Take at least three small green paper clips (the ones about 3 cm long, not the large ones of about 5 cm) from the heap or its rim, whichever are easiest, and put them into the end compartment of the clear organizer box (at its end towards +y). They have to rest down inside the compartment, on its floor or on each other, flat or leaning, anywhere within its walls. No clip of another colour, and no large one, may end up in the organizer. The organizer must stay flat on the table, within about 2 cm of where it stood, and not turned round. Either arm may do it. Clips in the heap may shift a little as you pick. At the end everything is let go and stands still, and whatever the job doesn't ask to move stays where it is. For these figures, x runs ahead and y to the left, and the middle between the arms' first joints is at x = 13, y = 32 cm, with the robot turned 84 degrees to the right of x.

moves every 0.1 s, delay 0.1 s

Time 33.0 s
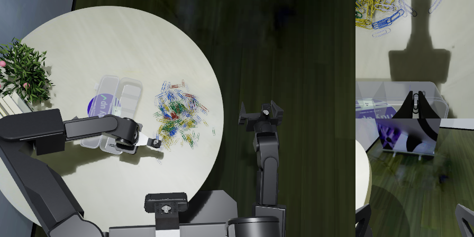C576 R563829346494539592600499506100e574823225 L455833310501600499474500403006e385748300

L465501502
L465502501
L474509501
L481516502
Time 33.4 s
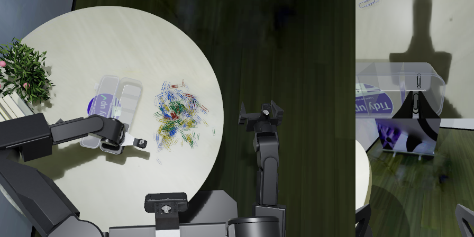C576 R563829346494539592600499506100e574823225 L442833311501600500474501403006e378746295

L491522500
L494524498e500518497
L497522497e501518498
L500517500
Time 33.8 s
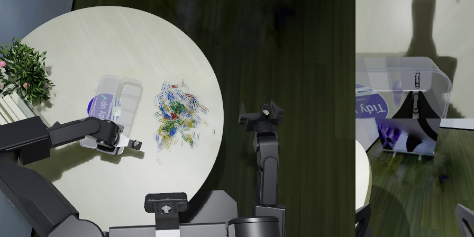C576 R563829346494539592600499506100e574823225 L439840310500600500474500403006e377748294

L502509503
L503508503
L504509502
L504510501
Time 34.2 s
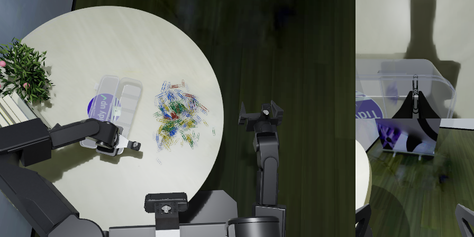C576 R563829346494539592600499506100e574823225 L438843310499600500475500403006e377751293

L505510501
L506510501
L506508501
L507506501500500499514
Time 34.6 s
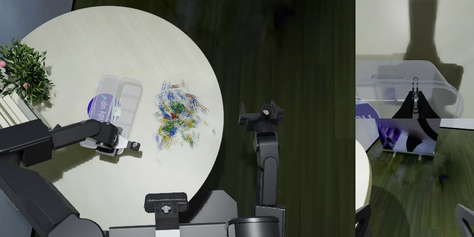C576 R563829346494539592600499506100e574823225 L437846310499600500476500403006e377753293

L506504501500500499509
L506503500
L506503500
L506503501
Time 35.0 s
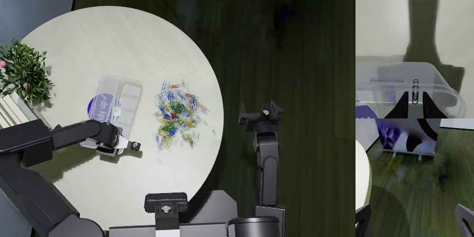C576 R563829346494539592600499506100e574823225 L437847310500600500476500403016e378753293

L505502501
L503500502
hold
hold
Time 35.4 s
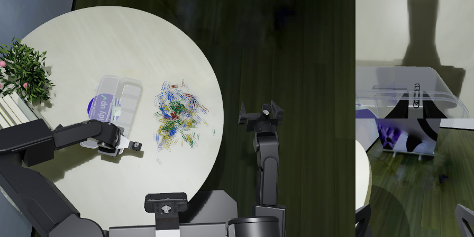C576 R563829346494539592600499506100e574823225 L438847311500600500476500403016e378754294

hold
L501489500
L501478500
L502464499
L500454502
L496452502501500499540
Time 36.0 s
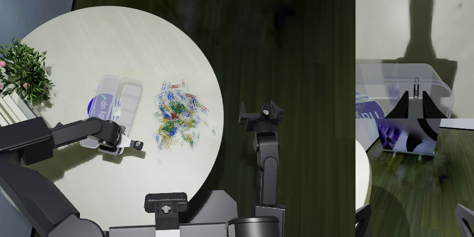C576 R563829346494539592600499506100e574823225 L440837311500600499475499403016e377749294

L496454500501500500540
L498460500501500500540
L498465499501500499540e489484489
L496479499501499499540e491493490
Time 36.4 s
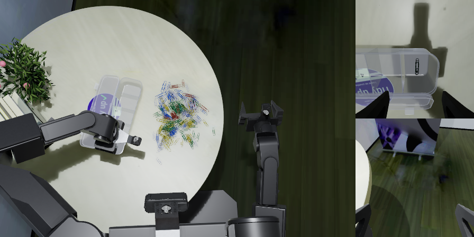C576 R563829346494539592600499506100e574823225 L440823311499600499474499403067e375741292

L497491499500498499525
L496497498499499500509
L497497498
L497497499
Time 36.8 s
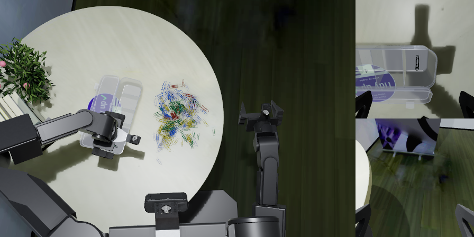C576 R563829346494539592600499506100e574823225 L440820311500600500475500403099e373740291

L497497499
L497497499
L497499499
L498499498
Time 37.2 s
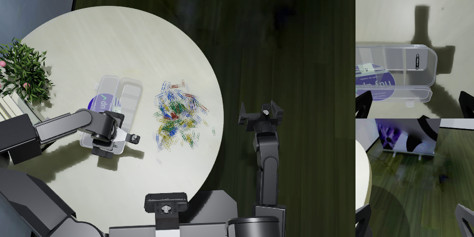C576 R563829346494539592600499506100e574823225 L439820311500600500476500403099e373739290

hold
hold
hold
hold
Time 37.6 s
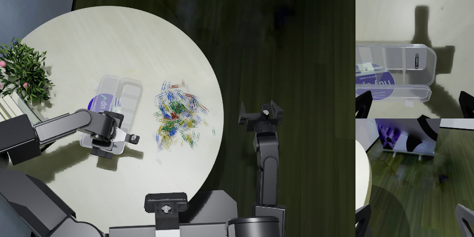C576 R563829346494539592600499506100e574823225 L439819311500600500476500403099e373739290

hold
hold
hold
hold
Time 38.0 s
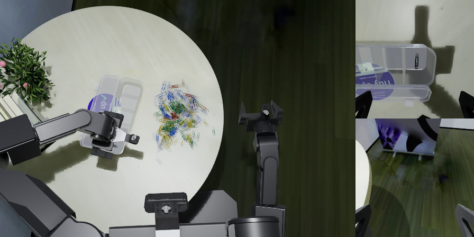C576 R563829346494539592600499506100e574823225 L439819311500600500476500403099e373739290

hold
hold
hold
hold
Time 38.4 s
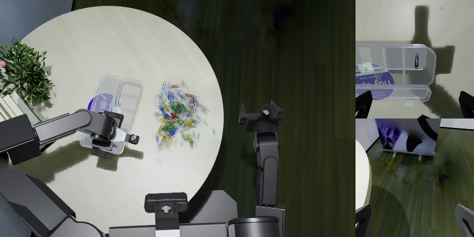C576 R563829346494539592600499506100e574823225 L439819311500600500476500403099e373739290

hold
hold
hold
hold
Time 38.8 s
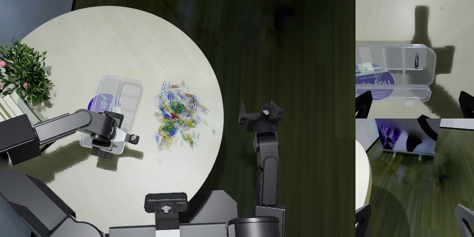C576 R563829346494539592600499506100e574823225 L439819311500600500476500403099e373739290

done
